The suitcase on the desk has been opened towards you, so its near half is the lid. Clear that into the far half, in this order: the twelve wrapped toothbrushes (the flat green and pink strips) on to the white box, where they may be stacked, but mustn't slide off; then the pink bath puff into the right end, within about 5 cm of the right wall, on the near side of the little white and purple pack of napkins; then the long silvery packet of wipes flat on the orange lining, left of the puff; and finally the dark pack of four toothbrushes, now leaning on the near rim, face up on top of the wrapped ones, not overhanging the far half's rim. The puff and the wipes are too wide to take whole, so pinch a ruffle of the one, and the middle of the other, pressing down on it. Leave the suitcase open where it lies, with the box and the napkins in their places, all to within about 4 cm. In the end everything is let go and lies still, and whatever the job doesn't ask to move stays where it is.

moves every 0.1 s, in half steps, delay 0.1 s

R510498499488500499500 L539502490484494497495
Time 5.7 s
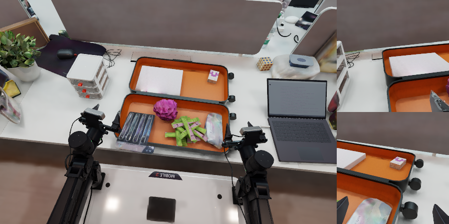C558 R577672336491505599600499509088 L444667351528499596596504473087

R520496500478500498500 L581504483470486497495
R530490499462500497500 L600504477455472496490
R534490497449498496500 L598502477453462496492
R538492497444498497500 L608494474455460490488
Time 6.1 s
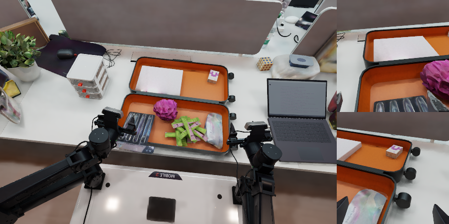C558 R584669336493532595600501507088 L470668345520528594598498479075

R538498495440496497500 L612502472453462488492
R539500492440496497500 L614508470449466488489
R541498490439496495500 L614512468449468488492
R537498489441498495500 L615514464447470491489
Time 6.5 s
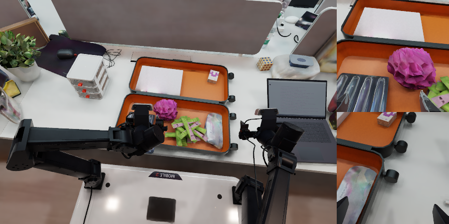C558 R593667336494565576600502506088 L495668340506557582599490500061

R539498487443498495500 L615516462445470493492
R531500487455500496500 L615512462445472495489
R521502488468500497500 L615512462446472497492
R507502489482500500500 L599510465450476500490
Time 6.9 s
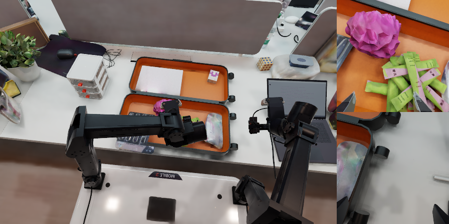C558 R598666336495581558600502505088 L519669335499579562597487518050

R501502494492498499500 L581510467456480502494
R500500496 L536506481474488504500
L499504490489494507500
L484498497497498506500
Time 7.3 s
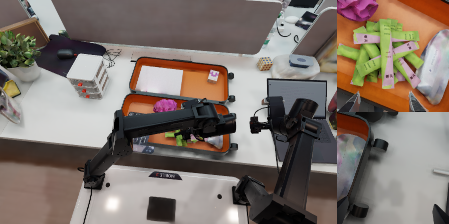C558 R598667335495583556600502506088 L530671331495589546596491528044

L490498501
L492500501
L492498501
L494498501
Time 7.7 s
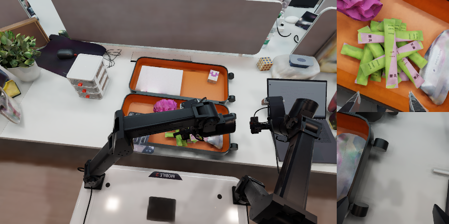C558 R598666335495583556600502506088 L529671331494589545596492529044

L496500500
hold
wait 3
L515534489496498504500
L530568477491498509500
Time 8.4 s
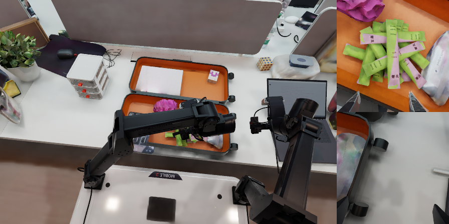C558 R598666335495583555600502506088 L529672331493589545595493529044

L534602477485500511500
L529610483485500511500
L514590505490500505500
L504574518
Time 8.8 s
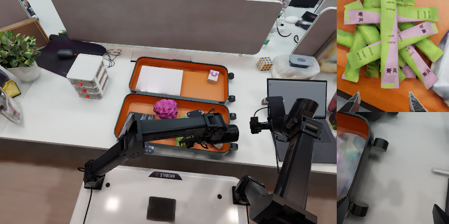C558 R598666335495583555600502506088 L533694328484592537595504531044

L500548522
L504530518
L507510507502502496460
L504500502502502498460
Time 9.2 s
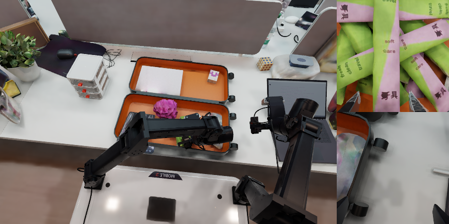C558 R598666335495583555600502506088 L533700331485592537595504531031

L502496500502502498469
L502494500500502498477
L504494500500502498477
L504494500500502498477
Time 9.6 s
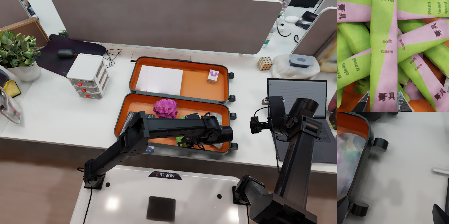C558 R598666335495583555600502506088 L533700331485592537595503531023

L502476500
L502456500
L498436498
L496428498
